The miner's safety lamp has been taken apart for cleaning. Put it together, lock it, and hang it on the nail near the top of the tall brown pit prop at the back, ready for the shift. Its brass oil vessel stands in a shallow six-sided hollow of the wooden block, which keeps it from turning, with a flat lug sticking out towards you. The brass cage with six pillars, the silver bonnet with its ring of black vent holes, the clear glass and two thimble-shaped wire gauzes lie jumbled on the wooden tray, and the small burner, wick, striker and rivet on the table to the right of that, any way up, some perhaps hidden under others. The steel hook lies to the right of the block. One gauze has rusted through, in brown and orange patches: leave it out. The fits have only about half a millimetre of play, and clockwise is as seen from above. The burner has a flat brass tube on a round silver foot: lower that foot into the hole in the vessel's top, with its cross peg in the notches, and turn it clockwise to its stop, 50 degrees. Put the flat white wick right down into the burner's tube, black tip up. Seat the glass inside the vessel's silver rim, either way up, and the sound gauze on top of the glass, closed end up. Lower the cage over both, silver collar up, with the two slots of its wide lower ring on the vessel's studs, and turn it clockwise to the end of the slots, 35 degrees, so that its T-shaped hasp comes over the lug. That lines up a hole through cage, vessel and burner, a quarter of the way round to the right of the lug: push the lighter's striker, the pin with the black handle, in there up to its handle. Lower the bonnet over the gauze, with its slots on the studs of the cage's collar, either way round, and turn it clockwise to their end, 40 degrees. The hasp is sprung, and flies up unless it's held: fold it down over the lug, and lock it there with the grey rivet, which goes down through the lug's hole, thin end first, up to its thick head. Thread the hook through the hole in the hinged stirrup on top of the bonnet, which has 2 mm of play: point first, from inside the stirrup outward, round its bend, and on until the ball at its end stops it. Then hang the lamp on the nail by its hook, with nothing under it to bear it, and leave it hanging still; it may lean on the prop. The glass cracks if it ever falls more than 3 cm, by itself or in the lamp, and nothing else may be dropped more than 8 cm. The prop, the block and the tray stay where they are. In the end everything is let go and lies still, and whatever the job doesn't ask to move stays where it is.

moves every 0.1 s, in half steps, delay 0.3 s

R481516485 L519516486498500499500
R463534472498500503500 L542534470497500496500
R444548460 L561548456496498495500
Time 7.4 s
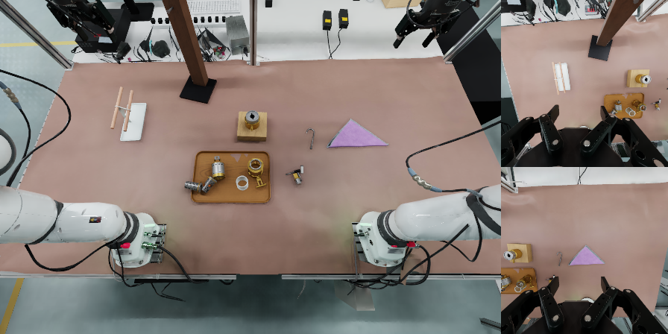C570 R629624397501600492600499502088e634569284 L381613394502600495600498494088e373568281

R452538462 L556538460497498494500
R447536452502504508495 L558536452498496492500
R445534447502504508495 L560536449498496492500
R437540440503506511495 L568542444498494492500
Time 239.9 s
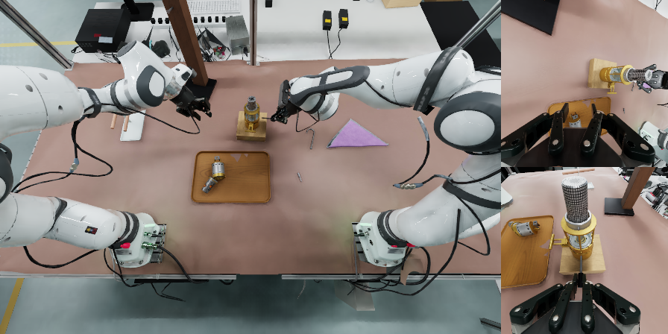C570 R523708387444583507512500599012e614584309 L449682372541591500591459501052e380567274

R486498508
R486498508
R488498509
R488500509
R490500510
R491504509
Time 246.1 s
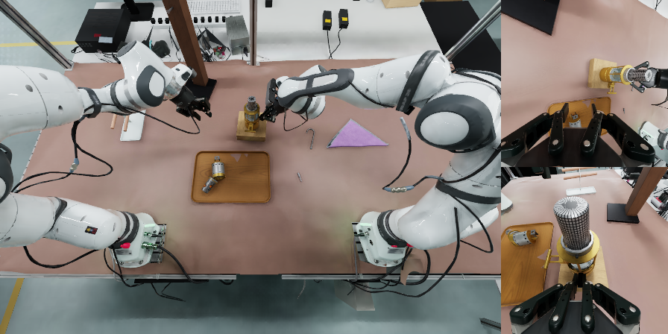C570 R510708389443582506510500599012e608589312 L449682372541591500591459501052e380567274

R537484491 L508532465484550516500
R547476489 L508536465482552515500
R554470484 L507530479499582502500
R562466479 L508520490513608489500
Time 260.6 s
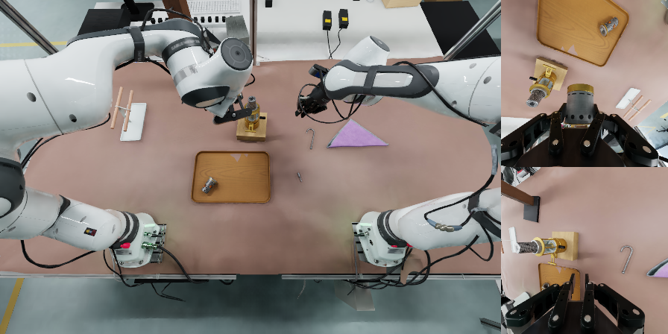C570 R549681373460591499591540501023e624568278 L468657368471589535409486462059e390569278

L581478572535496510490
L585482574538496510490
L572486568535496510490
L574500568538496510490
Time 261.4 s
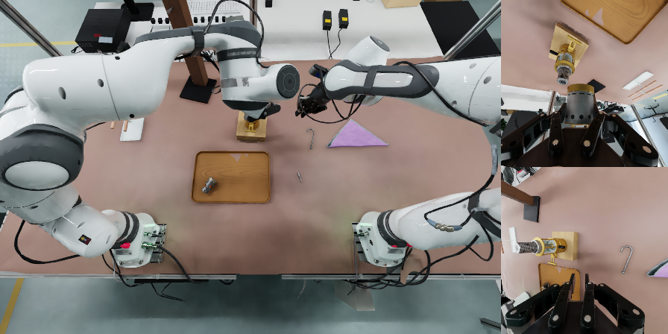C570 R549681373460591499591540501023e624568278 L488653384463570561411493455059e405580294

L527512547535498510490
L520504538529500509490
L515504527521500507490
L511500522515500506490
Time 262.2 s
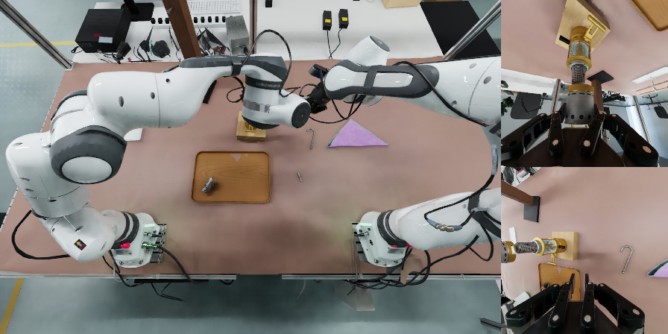C570 R549681373460591499591540501023e624568278 L496662392460554574412500452059e416590299

L509498517510502506490
L510500515510502506490
L510500515510502506490
L510496515510504506490
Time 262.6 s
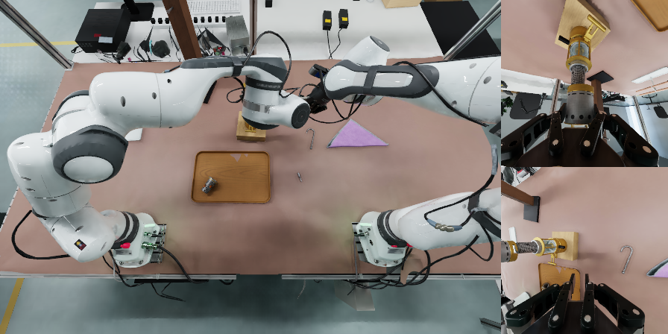C570 R549681373460591499591540501023e624568278 L495663392459554574413500451059e416590299

L510490515510504506490
L509486517509504505490
L507486516509504505490
L507484516509504505490
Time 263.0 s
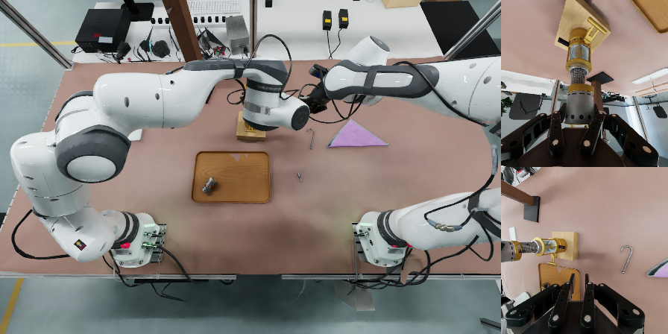C570 R549681373460591499591540501023e624568278 L496665392459554574413500451059e416591299

L507484516509504505490
L509488512509502505490
L510492508505502503490
L507496504
hold
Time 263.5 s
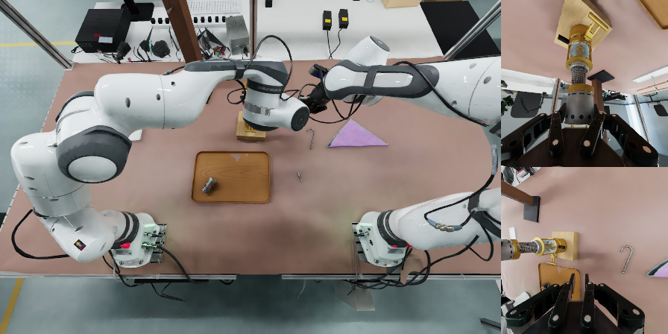C570 R549681373460591499591540501023e624568278 L496664393459552575412500452059e417591299

hold
L496502503
hold
hold
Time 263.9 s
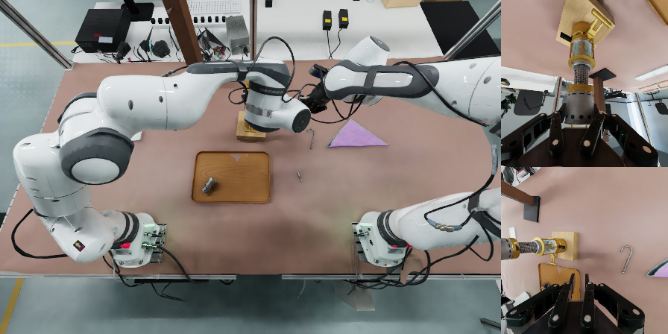C570 R549681373460591499591540501023e624568278 L497663394459550577412500453059e418592299

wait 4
L499500497
L500500496502500501490
L500504496
L500506496
L500516496
L500522496
L500528496
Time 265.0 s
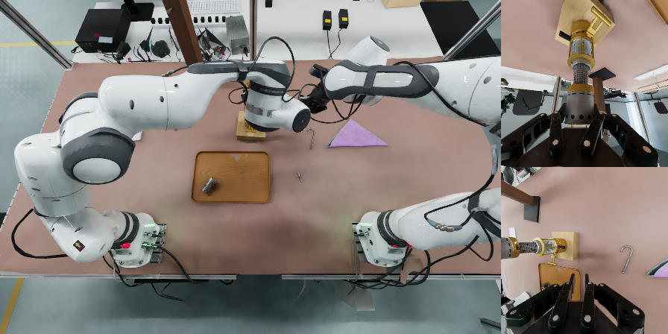C570 R549681373460591499591540501023e624568278 L497663394459549577412500452059e418592299

L500532496
L500534496
L500534496
L500526496
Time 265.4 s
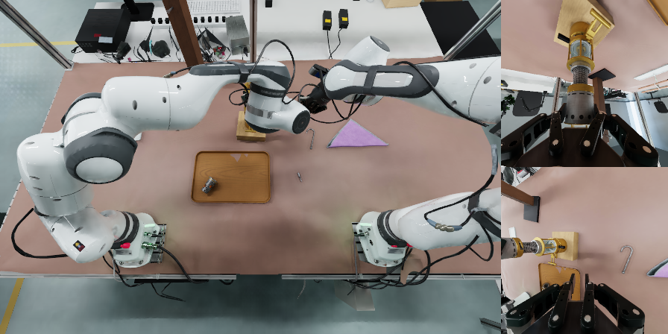C570 R549681373460591499591540501023e624568278 L497666394458549576412499453059e419593300

L502524497
L502520497
L502518497
L502520497
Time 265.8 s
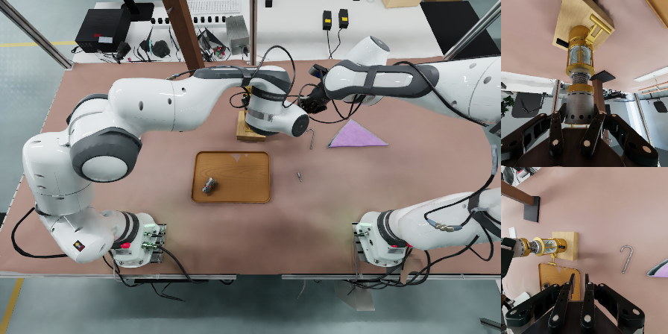C570 R549681373460591499591540501023e624568278 L497670394458549576412498452059e419594301

L501522498
L501518498
L501516498
L501514498
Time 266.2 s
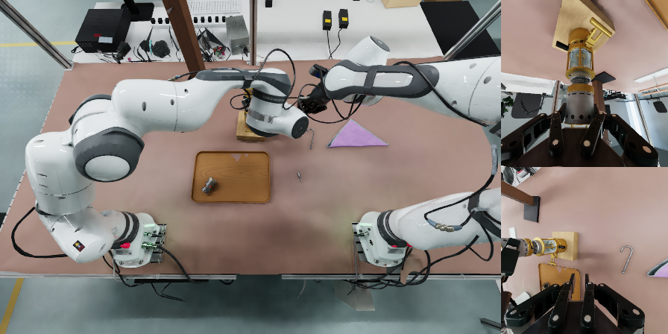C570 R549681373460591499591540501023e624568278 L497672394458549576412498452059e420595301

L501510498
L501508498
L501506498
L501506498
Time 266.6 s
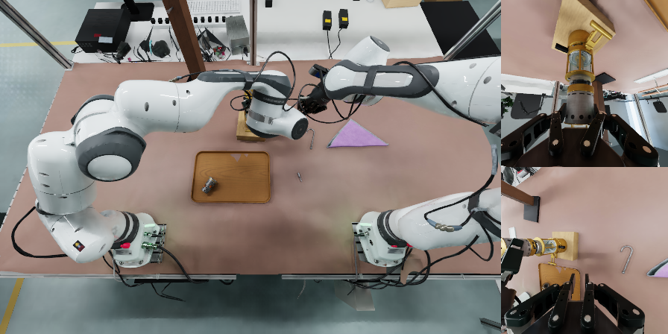C570 R549681373460591499591540501023e624568278 L497674394457549576412498452059e420596301

L501506498
L499504497
hold
L497496498
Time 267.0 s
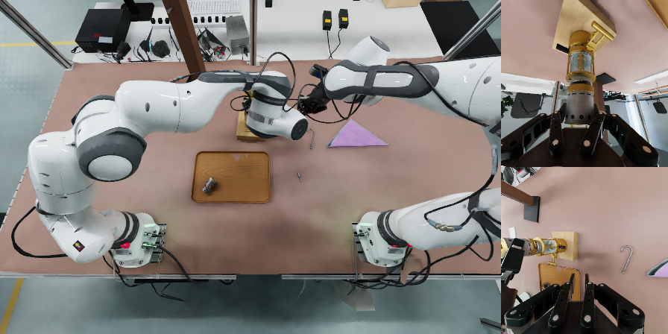C570 R549681373460591499591540501023e624568278 L497674394458549576412499452059e421596301

L497494498
L497492498
L497494498
L498494499
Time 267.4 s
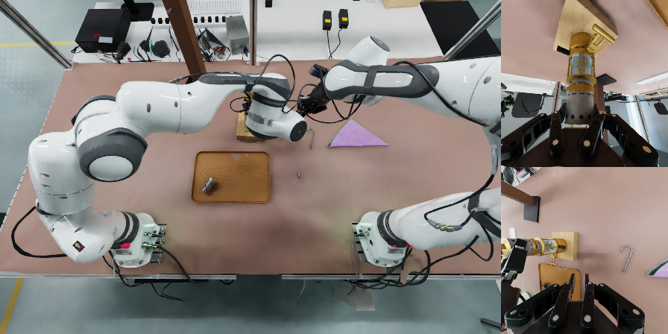C570 R549681373460591499591540501023e624568278 L497675393459549577412500452059e421596301

hold
hold
hold
hold
hold
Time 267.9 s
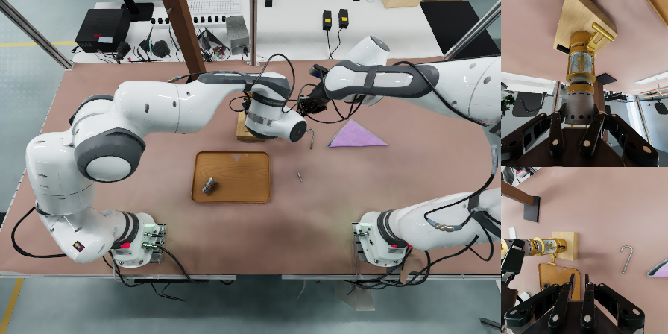C570 R549681373460591499591540501023e624568278 L497674393459549577412500453059e420595301

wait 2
L500502500498498499490
L499502502498496499490
L499504502
L499506502
L500506500
L503508499
L503508499
L503508499
L503508499
L503508499
L503508499
L503510499
L503510499
L501510498
L501508498
L500504496
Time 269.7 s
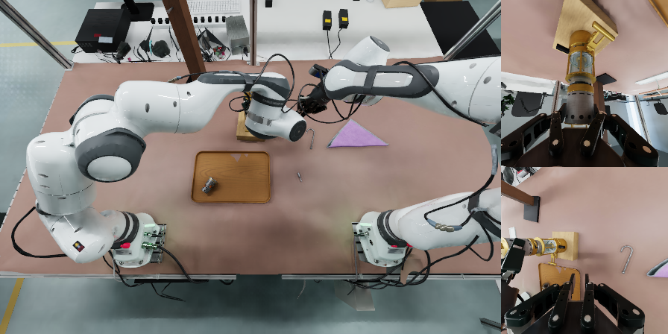C570 R549681373460591499591540501023e624568278 L497675394458549577412501452059e420596301

L500502496
L498504495
L498506495
L498510495
